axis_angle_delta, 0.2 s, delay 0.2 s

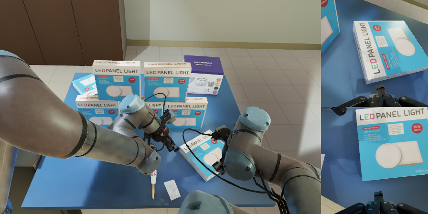R 324 -305 95, 7 4 -100, 46 -89 -1, 0. L 448 -143 59, -1 -57 -82, -94 -28 20, 0. Camera -116 -31 837, 72 -5 -69, -3 -100 4

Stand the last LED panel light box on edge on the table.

right position: 0.0 0.0 0.0
left position: -0.3 -0.1 -1.5; rotation: -0.29 -0.63 -0.72 6.6
